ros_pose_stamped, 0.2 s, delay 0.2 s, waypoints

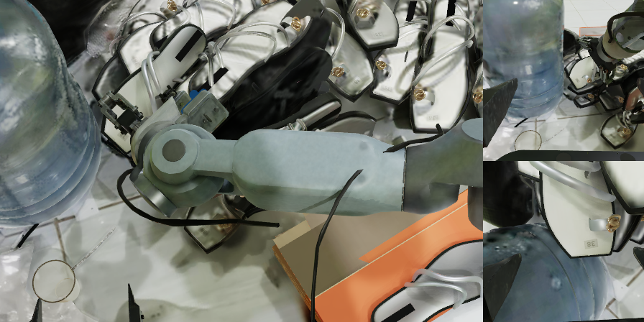R 558 105 171, 58 19 -79, -68 -43 -60, 100. L 292 202 364, 94 -16 -29, -16 -99 2, 101. Camera 114 73 1185, 31 -11 -94, -32 -95 0
right_pose: {position: {x: 0.5580, y: 0.1051, z: 0.1706}, orientation: {x: -0.819, y: 0.476, z: -0.212, w: 0.242}}
right_gripper: {position: 0.0999}
left_pose: {position: {x: 0.2916, y: 0.2023, z: 0.3636}, orientation: {x: 0.800, y: -0.059, z: 0.594, w: 0.057}}
left_gripper: {position: 0.1014}

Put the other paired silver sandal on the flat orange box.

right_pose: {position: {x: 0.5627, y: 0.1022, z: 0.1646}, orientation: {x: -0.820, y: 0.472, z: -0.216, w: 0.239}}
right_gripper: {position: 0.1004}
